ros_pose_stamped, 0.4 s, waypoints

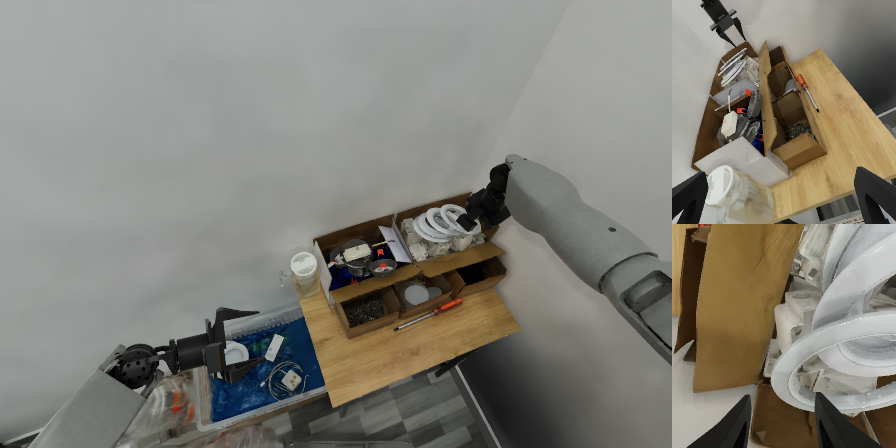R 682 -348 224, 0 -1 -100, 82 57 -1, 40. L 348 215 317, 33 -89 -31, -87 -15 -47, 89. Base. Camera 158 57 998, 56 0 -83, 0 -100 0
right_pose: {position: {x: 0.6819, y: -0.3478, z: 0.2242}, orientation: {x: 0.463, y: 0.886, z: -0.006, w: 0.002}}
right_gripper: {position: 0.0397}
left_pose: {position: {x: 0.3476, y: 0.2150, z: 0.3172}, orientation: {x: 0.521, y: -0.619, z: 0.552, w: 0.201}}
left_gripper: {position: 0.0888}
base: {forward: 0.0000, left: 0.0000, turn_left: 0.000}

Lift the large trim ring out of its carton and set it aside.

right_pose: {position: {x: 0.6821, y: -0.3487, z: 0.1944}, orientation: {x: 0.465, y: 0.885, z: -0.006, w: 0.001}}
right_gripper: {position: 0.0396}
left_pose: {position: {x: 0.3476, y: 0.2149, z: 0.3174}, orientation: {x: 0.521, y: -0.619, z: 0.552, w: 0.201}}
